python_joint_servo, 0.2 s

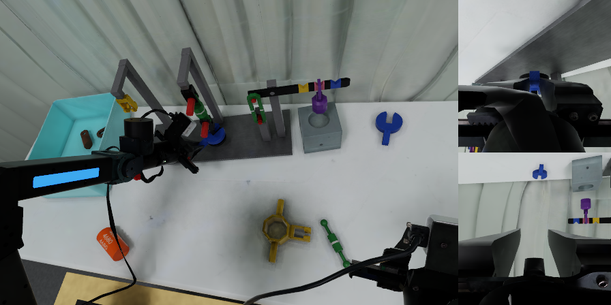R joints -19 43 24 -6 -10 -4, 297 -310 247, 89 -8 -46, 9 100 0, 33. L joints -7 128 72 9 20 24, 521 148 62, 60 -41 -69, 59 81 4, 14. Camera 165 -189 705, 45 32 -84, 20 -95 -26
right.servo_j([-0.325, 0.745, 0.420, -0.111, -0.183, -0.077])
right.gripper.move(0.033)
left.servo_j([-0.125, 2.230, 1.261, 0.164, 0.356, 0.415])
left.gripper.move(0.014)

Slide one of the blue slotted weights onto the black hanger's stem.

right.gripper.move(0.034)
left.servo_j([-0.127, 2.240, 1.263, 0.163, 0.344, 0.413])
left.gripper.move(0.000)
